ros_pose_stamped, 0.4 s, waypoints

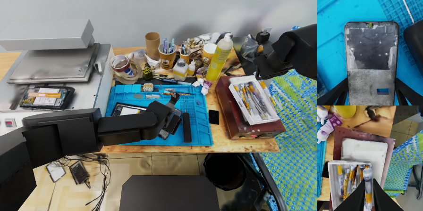R 560 -311 181, 24 -11 -97, 21 -97 16, 13. L 460 15 16, 22 -13 -97, -51 -86 0, 70. Base. Camera 221 24 561, 51 4 -86, 1 -100 -4
right_pose: {position: {x: 0.5600, y: -0.3114, z: 0.1806}, orientation: {x: 0.985, y: 0.112, z: 0.114, w: 0.067}}
right_gripper: {position: 0.0127}
left_pose: {position: {x: 0.4604, y: 0.0146, z: 0.0159}, orientation: {x: 0.956, y: -0.264, z: 0.127, w: 0.033}}
left_gripper: {position: 0.0697}
base: {forward: 0.0000, left: 0.0000, turn_left: 0.000}

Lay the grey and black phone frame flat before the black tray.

right_pose: {position: {x: 0.5600, y: -0.3115, z: 0.1806}, orientation: {x: 0.985, y: 0.112, z: 0.115, w: 0.068}}
right_gripper: {position: 0.0000}
left_pose: {position: {x: 0.4530, y: 0.0128, z: 0.0334}, orientation: {x: 0.959, y: -0.259, z: 0.111, w: 0.036}}
left_gripper: {position: 0.0288}
base: {forward: -0.0003, left: 0.0000, turn_left: 0.000}
